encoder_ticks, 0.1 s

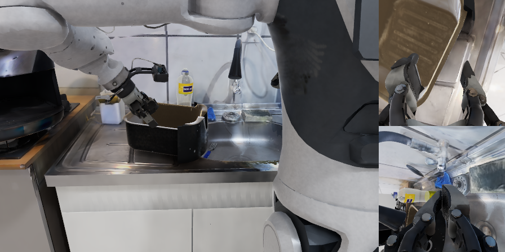R joints -71 -90 81 -102 -36 22 44, 547 -52 174, 78 53 -33, 2 -55 -83, 0. L joints 159 -21 -146 -110 76 -57 12, 272 392 133, 26 -54 -80, -96 -20 -18, 55. Camera -481 315 431, 92 -4 -40, -4 -100 0
1234,1021,2966,886,1642,2301,2546,0,3853,1814,386,793,2909,1400,2183,55

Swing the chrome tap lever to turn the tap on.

1267,990,2964,940,1651,2299,2531,0,3857,1830,393,790,2932,1398,2187,54
